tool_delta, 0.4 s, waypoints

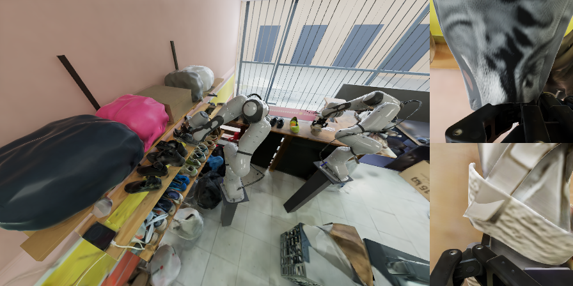R 1280 924 1248, 0 100 0, 87 0 -49, 82. L -315 674 808, -70 69 16, -24 -2 -97, 6. Camera 968, 0 69 73, 100 0 0

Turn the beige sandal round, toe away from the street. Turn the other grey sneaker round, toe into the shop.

R501500501500500500460 L503487523503498494494
